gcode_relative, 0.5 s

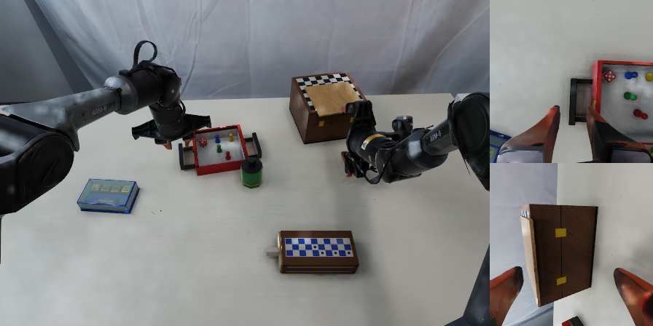R 481 -277 79, 88 8 -47, -47 -5 -88, 100. L 477 120 74, 33 5 -94, 17 -99 1, 29. Camera -75 -37 592, 68 0 -73, -3 -100 -3

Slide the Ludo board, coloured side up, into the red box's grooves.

T1 G91 G1 X-3.8 Y-3.4 Z12.3 A1.2 B-9.3 C1.1 S99.5
T2 G91 G1 X0.0 Y0.0 Z0.0 A0.0 B0.0 C0.0 S29.7
